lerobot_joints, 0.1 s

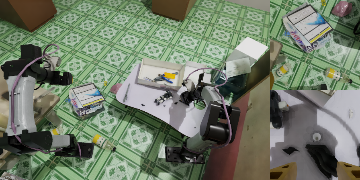R joints -13 92 56 -36 -15 -37, 340 -346 77, 36 19 -91, 44 -90 -1, 43. L joints 12 77 97 -83 6 11, 274 351 310, 45 -2 -89, -2 -100 1, 94. Camera -127 -47 896, 52 3 -85, 5 -100 -1
{"right_j1.pos": -13.1, "right_j2.pos": 91.8, "right_j3.pos": 56.4, "right_j4.pos": -35.6, "right_j5.pos": -15.3, "right_j6.pos": -36.7, "right_grip.pos": 46, "left_j1.pos": 12.3, "left_j2.pos": 77.0, "left_j3.pos": 96.6, "left_j4.pos": -83.5, "left_j5.pos": 6.2, "left_j6.pos": 11.5, "left_grip.pos": 100}

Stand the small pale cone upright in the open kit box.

{"right_j1.pos": -11.9, "right_j2.pos": 95.4, "right_j3.pos": 55.2, "right_j4.pos": -29.9, "right_j5.pos": -15.1, "right_j6.pos": -35.5, "right_grip.pos": 36, "left_j1.pos": 12.3, "left_j2.pos": 77.0, "left_j3.pos": 96.6, "left_j4.pos": -83.5, "left_j5.pos": 6.2, "left_j6.pos": 11.5, "left_grip.pos": 100}
